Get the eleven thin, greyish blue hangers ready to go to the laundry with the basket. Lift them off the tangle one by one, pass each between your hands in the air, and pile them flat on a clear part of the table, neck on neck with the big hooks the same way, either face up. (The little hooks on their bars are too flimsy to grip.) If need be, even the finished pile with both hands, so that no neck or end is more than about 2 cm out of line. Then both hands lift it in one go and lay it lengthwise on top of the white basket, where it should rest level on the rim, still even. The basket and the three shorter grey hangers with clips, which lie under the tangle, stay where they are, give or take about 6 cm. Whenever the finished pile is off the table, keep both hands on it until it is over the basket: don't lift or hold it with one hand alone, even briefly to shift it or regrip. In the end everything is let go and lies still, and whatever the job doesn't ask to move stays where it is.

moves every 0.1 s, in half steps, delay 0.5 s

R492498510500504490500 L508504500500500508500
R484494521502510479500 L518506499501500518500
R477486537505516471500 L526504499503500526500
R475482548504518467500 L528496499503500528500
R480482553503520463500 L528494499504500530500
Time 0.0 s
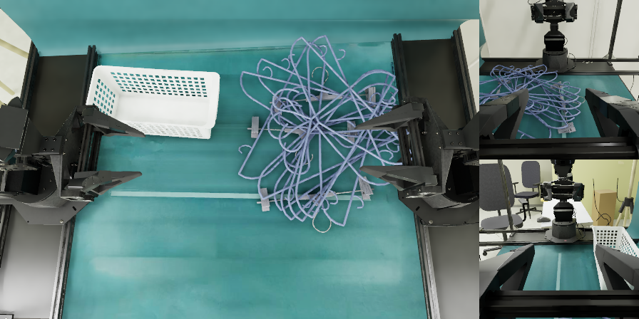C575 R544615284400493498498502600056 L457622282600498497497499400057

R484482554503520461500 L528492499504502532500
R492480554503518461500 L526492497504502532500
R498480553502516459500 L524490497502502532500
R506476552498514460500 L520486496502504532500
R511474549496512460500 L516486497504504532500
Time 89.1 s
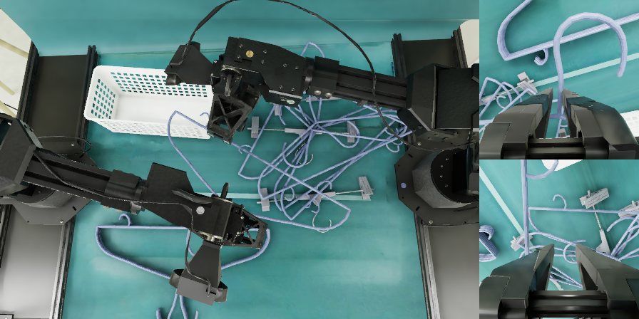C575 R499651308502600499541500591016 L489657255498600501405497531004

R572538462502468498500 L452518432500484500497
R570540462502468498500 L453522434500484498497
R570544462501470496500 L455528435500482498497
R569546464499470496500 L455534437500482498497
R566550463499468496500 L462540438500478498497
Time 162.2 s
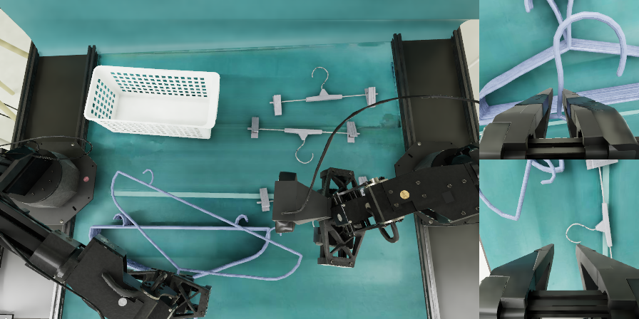C575 R533650257484599494510508599017 L466663226500600500401500515004

R502508500 L500534488502474502497
R502506500 L496530491502486502497
R500504498 L497526493500494500497
R500504498 L495526495
L493528497500496502497
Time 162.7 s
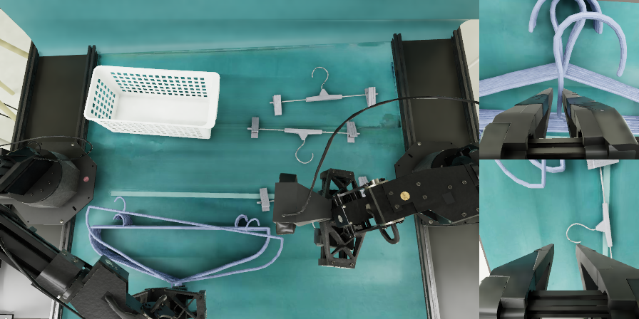C575 R533650257484599494510508599017 L465669220499600500400499492004

L489530498
L489530498502496502497
L490524500
L490518502
L491514504
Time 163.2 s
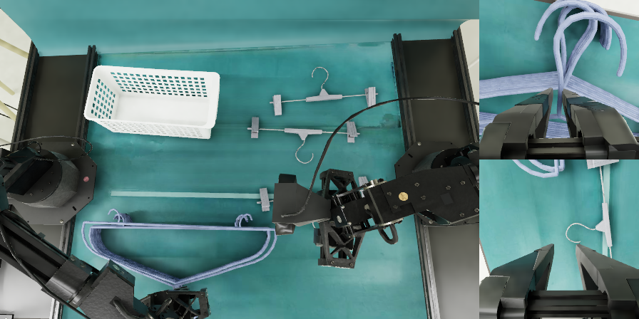C575 R533651257485599494510507599017 L465673219500600500402500483004

L491514504
L491514504
L493514503
L492512502
L494506499
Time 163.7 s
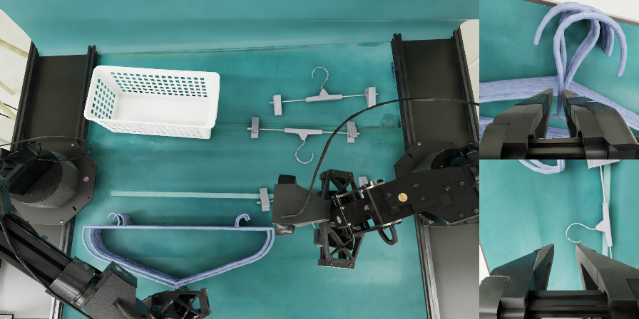C575 R533651257485599494510507599017 L465675218500600499402500480004

hold
hold
hold
hold
L500514500498500500497
L502524500496500501497
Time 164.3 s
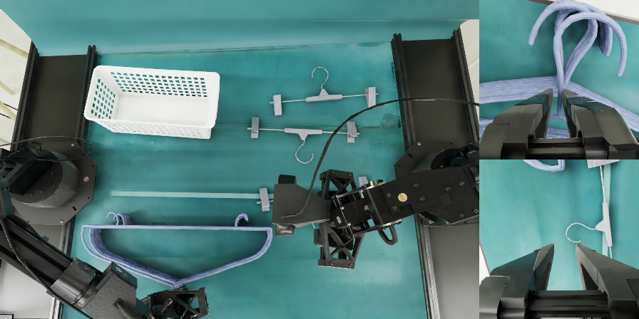C575 R533651257485599494510507599017 L464677218499600501402499481004

L500532500494500501497
L500534502494500501497
L503526504
L503520506
L505510507
L505504507
L507500507
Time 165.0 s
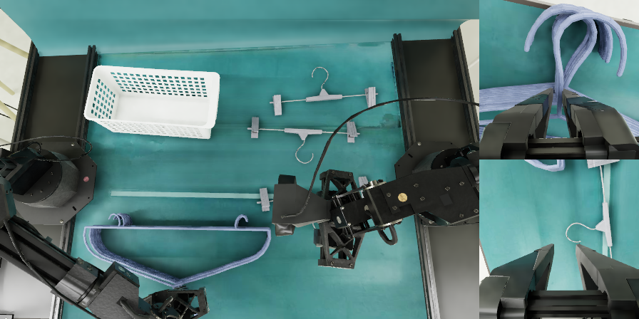C575 R533651257485599494510507599017 L463682217499600498402499481004

L505500505
L503502506498498502514
L505500505498498500512
L505500505498500500509
L503500504
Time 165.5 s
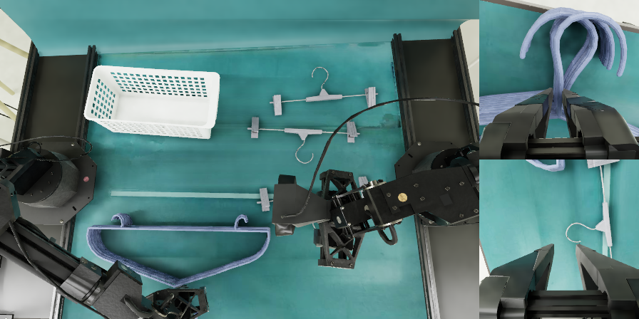C575 R533651257485599494510507599017 L463684217499600497402498481004

hold
hold
R487506494500498502516 L498480500500498500518
R473510487500494502516 L496464501500496500518
R459514479500492502509 L493462503499480496510
